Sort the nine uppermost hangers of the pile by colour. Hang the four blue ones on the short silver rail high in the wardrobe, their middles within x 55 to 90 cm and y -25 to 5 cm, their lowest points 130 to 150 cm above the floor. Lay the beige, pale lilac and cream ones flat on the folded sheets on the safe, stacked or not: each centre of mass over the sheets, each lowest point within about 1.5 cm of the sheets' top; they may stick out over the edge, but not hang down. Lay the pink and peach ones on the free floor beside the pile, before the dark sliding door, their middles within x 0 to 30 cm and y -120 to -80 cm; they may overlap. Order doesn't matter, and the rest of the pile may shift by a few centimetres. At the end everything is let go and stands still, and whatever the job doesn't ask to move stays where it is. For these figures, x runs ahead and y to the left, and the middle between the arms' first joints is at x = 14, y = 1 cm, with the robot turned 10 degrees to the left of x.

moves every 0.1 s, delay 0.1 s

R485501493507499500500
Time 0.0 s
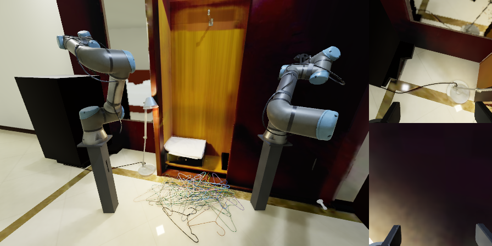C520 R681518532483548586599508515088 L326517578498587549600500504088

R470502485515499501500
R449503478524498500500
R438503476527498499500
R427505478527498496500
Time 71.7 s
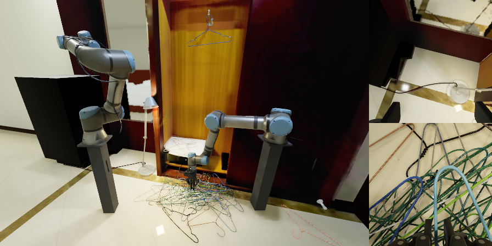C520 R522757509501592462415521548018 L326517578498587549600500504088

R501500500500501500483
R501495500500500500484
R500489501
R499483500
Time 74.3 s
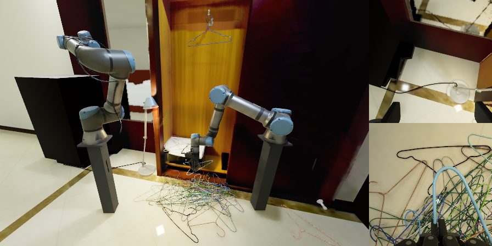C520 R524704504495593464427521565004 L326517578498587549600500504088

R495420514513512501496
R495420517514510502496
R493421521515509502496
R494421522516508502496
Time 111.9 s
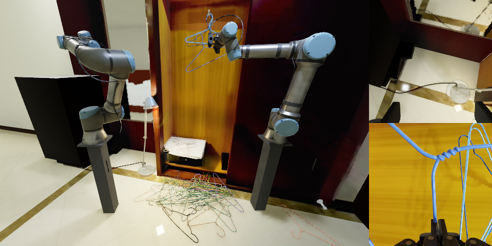C520 R558458565491515598501401515004 L326517578498587549600500504088

R514426523503514521497
R514426523504514521497
R514432521505513520497
R513437519505512518497
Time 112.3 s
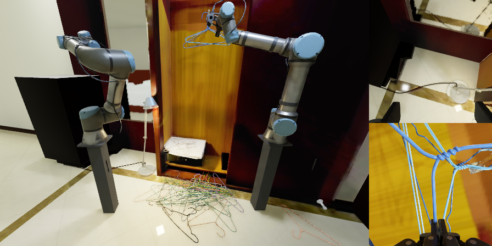C520 R563431573506510599530405508004 L326517578498587549600500504088

R511450516504509514497
R509459514503507512497
R505480508502504507497
R501492504500502503497
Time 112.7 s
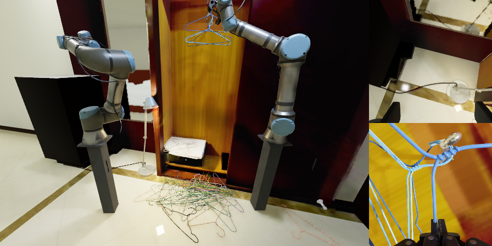C520 R568412578515507599548412499004 L326517578498587549600500504088

R498502501
R498501501
R498501500
R498501500
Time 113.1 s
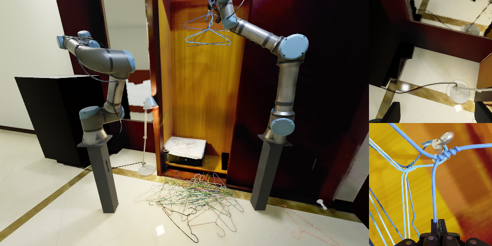C520 R568411578516508598549413499004 L326517578498587549600500504088

hold
hold
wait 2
R503500514501504500497
R505501528501508500497
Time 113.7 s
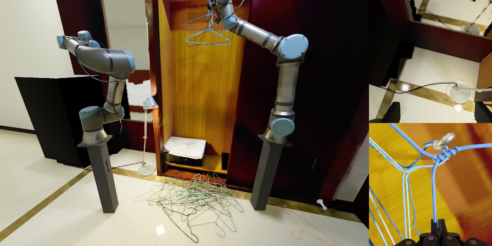C520 R568412579516508598549413499004 L326517578498587549600500504088

R509501541501509500497
R510500543501506499497
R511500542
R510501540
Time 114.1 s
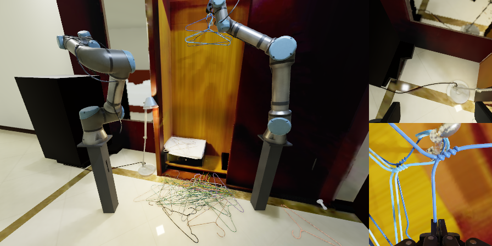C520 R570412593525506597548412493004 L326517578498587549600500504088

R503513529
R496525522
R490532511
R490529507
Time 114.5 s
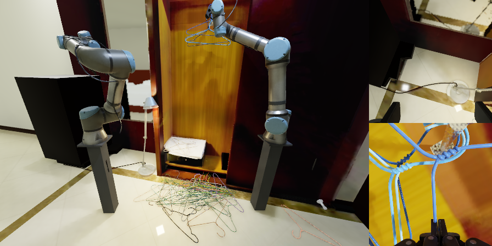C520 R571417603526506597547412493004 L326517578498587549600500504088

R492524502
R495521501
R498517500
R501513498
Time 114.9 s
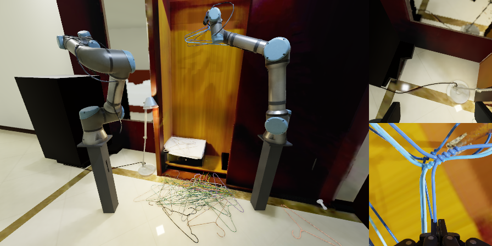C520 R568426604526506597547412493004 L326517578498587549600500504088

R502506498
R501502498
R501498499
R501499499
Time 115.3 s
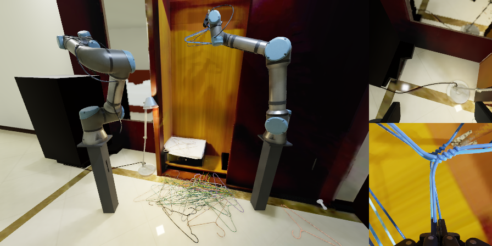C520 R568429604525506597547412493004 L326517578498587549600500504088

hold
hold
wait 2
R501499499500500501514
R500499499500500501514
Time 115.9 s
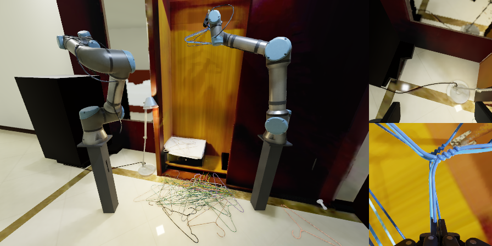C520 R568429604525506597547412493004 L326517578498587549600500504088

R497499489500500500514
R494499478
R488502462499498499500
R485506454498497500500
